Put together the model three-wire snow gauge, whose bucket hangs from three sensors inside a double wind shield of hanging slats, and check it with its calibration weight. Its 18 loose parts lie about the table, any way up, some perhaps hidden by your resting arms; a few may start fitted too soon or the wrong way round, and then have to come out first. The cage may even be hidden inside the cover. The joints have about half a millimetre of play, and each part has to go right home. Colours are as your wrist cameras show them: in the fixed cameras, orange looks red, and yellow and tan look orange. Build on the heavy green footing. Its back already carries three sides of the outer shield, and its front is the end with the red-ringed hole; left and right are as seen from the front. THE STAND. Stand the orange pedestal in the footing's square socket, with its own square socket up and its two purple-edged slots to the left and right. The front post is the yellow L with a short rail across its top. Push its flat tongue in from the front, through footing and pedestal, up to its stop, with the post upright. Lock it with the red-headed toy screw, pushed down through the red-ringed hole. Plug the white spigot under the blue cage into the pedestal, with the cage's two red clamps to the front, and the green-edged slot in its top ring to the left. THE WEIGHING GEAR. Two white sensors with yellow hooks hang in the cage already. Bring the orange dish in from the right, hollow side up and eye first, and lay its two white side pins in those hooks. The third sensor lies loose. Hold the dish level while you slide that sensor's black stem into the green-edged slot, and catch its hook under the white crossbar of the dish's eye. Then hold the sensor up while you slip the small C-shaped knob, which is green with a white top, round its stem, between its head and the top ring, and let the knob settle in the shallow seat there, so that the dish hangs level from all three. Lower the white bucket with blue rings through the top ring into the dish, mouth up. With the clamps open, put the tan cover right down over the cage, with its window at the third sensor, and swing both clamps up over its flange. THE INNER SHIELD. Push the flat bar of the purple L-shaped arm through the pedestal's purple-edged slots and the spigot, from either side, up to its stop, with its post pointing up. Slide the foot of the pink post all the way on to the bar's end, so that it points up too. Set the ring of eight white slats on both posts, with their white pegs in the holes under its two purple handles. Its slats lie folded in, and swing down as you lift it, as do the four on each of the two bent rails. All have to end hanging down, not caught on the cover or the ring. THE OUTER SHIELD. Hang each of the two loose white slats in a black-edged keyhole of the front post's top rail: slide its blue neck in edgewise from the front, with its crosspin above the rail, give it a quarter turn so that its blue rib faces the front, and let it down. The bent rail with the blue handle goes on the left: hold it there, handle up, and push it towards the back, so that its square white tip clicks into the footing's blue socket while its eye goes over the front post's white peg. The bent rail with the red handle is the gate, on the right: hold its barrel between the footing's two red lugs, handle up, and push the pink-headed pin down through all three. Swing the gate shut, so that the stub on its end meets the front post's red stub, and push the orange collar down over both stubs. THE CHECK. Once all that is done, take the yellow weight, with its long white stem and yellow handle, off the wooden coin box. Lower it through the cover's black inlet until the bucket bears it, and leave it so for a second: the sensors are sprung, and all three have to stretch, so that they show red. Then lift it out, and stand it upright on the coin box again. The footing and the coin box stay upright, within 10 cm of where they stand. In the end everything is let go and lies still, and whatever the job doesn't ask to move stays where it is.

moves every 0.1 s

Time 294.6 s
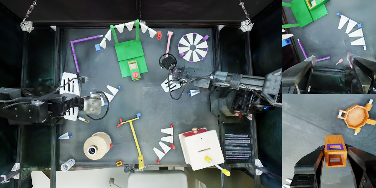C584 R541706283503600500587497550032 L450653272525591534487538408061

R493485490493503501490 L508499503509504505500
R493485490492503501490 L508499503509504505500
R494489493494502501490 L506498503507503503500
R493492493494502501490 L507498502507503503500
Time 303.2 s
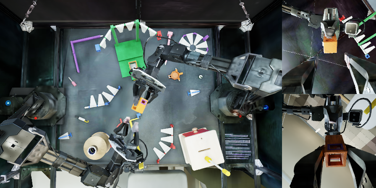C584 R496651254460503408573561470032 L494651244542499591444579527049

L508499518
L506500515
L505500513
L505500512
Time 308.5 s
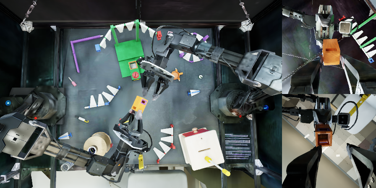C584 R506652262464518408574566485045 L498651253541499591443578526032

R513498490511497502500
R515500489513496502500
R517500488515495502500
R512499490510496502500
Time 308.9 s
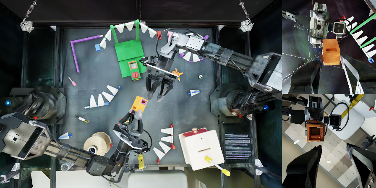C584 R510652260467531411573569497045 L498651253541499591443578526032

R510500492508497502500 L499503505498497501490
R509501493508497501500 L499506511496495501490
R510500493509497502500 L499507515495494501490
R511500493509497502500 L500507516494494501490
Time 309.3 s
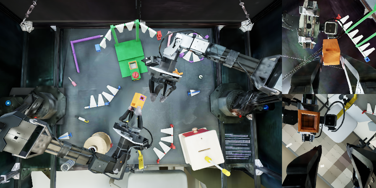C584 R513652259468538413572570505045 L497653257536504593441578519032

R511500493509497502500 L500508515494495501490
R509500494507497501500 L501506511495496501490
R508500494507497501500 L500506511495496501490
R509501495508497502500 L500506511494495501490
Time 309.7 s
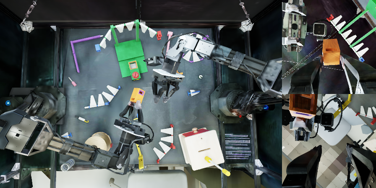C584 R515652259470544415571570511045 L496655261531509595438578512032

R510501495509496502500 L499507513494494501490
R511501496510497502500 L499507514493494501490
R511501495510497502500 L499508514493495501490
R508500496507497502500 L501505509495497500490
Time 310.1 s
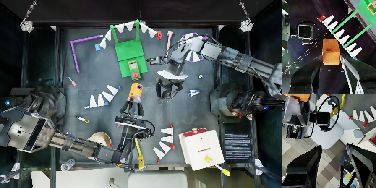C584 R519653258471553420569570521045 L495658267523518596436577501032

R508501497507497501500 L500505509495496500490
R509502497508497501500 L499506510494495500490
R510502497509497502500 L499507512493494500490
R510502497510497502500 L499508514493494500490
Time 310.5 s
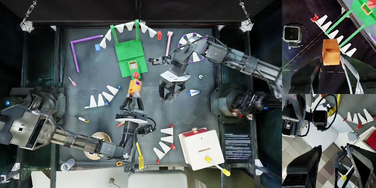C584 R522653258472559424567568528045 L494660271516524596436576492032

R510502498509497502500 L499508512493495500490
R510502499510497502500 L499508511493495500490
R511502499510497502500 L499509511492494500490
R511502500511497502500 L498509512492494500490
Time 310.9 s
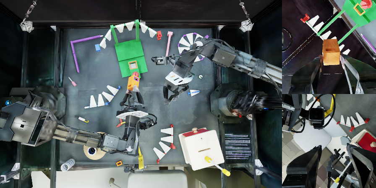C584 R525653259472566431565566537045 L493663275509532594437575480032

R511502500511497502500 L498509513492494500490
R508502500508497502500 L499507509494495500490
R509502500509497502500 L499507509493495500490
R510502502510497502500 L499509510492495500490
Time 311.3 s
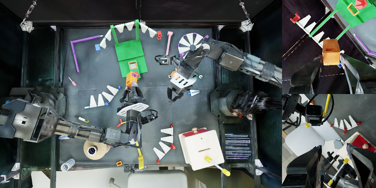C584 R528654260472572436563564545045 L491666279503539592438573471032

R511502503511497502500 L498511511491494499490
R511503503512497502500 L498510512491493499490
R511502504512497502500 L498510511490493499490
R512502505513496502500 L498510511490493498490
